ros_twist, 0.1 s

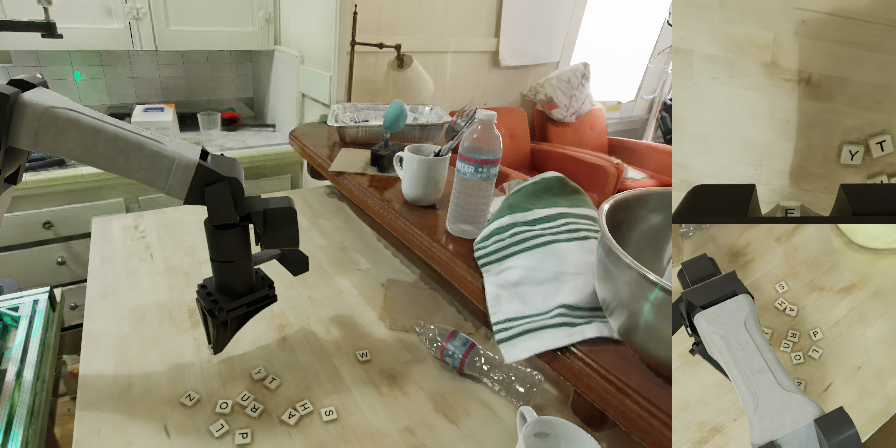R 337 -102 37, 4 0 -100, 18 -98 1, 15. Camera 282 -590 482, 40 79 -46, 90 -44 4

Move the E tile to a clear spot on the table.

twist: {linear: {x: 0.005, y: 0.014, z: -0.016}, angular: {x: 0.02, y: 0.00, z: -0.33}}
gripper: {position: 0.009}
